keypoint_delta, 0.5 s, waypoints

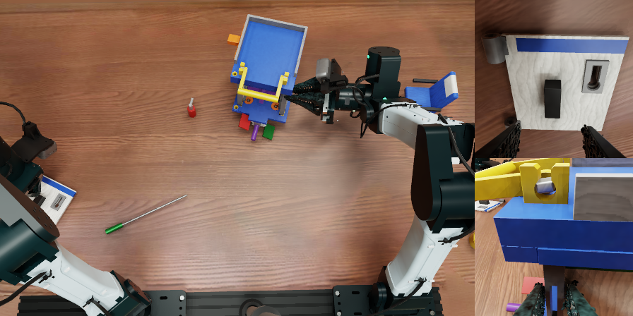R 116 757 404, -97 17 16, 16 0 99, 12. L -440 824 217, -4 99 -16, 90 -4 -44, 38. Camera 899, 0 95 33, 100 0 0

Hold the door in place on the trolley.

R500500500502500511498500489 L497528495507499498499501502
